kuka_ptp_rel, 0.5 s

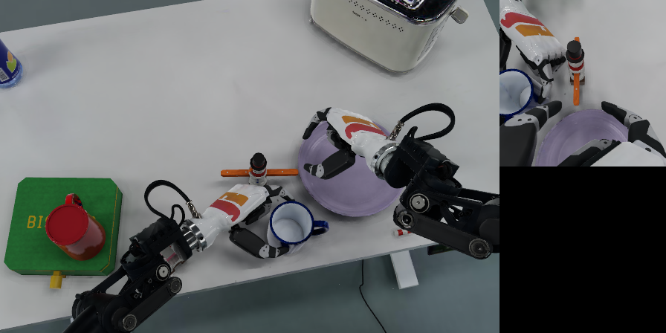R joints 68 -43 5 94 -46 -15 -32, 479 -147 138, 11 65 -75, 99 -17 0, 46, tips -7 98 205, -9 166 211, -16 119 145, -37 124 145, -55 128 144. L joints -42 2 -26 -57 85 -5 -13, 379 -92 65, -43 -77 -47, 87 -50 3, 71, tips -16 100 185, -14 196 188, 1 134 131, 21 141 129, 39 150 128. Camera 148 9 948, 37 -7 -93, -18 -98 0

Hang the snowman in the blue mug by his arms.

R: GRIP(51.2)
L: PTP_REL {A1 -0.18, A2 -0.13, A3 0.18, A4 0.40, A5 -0.11, A6 0.13, A7 -0.34}
L: GRIP(86.6)
L: SET_thumb({thumb_x 0.0, thumb_y -2.5, thumb_z -0.3})
L: SET_index({index_x -0.6, index_y 3.0, index_z -0.1})
